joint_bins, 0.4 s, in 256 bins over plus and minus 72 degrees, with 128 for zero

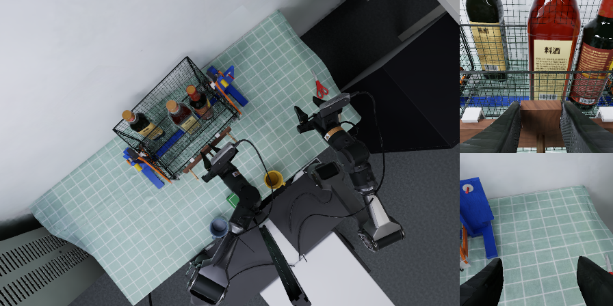R joints -15 42 -46 2 42 -2, 244 -344 288, 79 -16 -59, -20 -98 0, 59. L joints -68 103 -81 66 65 -100, 330 -9 245, 87 8 -48, 10 -99 1, 30. Camera 252 -44 1085, 3 -2 -100, -63 -78 0

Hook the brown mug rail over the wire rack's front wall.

128 128 128 128 128 128 153 129 130 133 131 124 121 0
